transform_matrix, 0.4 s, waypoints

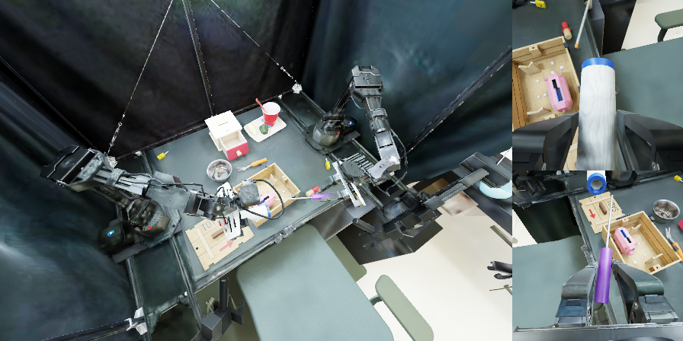R -314 -94 256, 24 77 -59, 96 -29 1, 19. L -253 140 260, -15 -56 -82, -97 26 1, 39. Camera -434 216 837, 45 -26 -85, -50 -87 0
right matrix: 0.162 0.958 0.237 -0.314 0.568 -0.287 0.772 -0.094 0.807 0.010 -0.590 0.256; gripper: 0.019
left matrix: -0.206 -0.966 -0.154 -0.253 -0.789 0.257 -0.558 0.140 0.579 0.007 -0.815 0.260; gripper: 0.039

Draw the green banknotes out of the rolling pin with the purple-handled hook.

right matrix: 0.164 0.962 0.219 -0.318 0.561 -0.273 0.781 -0.092 0.811 -0.006 -0.585 0.262; gripper: 0.001
left matrix: -0.205 -0.967 -0.153 -0.253 -0.789 0.256 -0.559 0.140 0.580 0.006 -0.815 0.260; gripper: 0.000
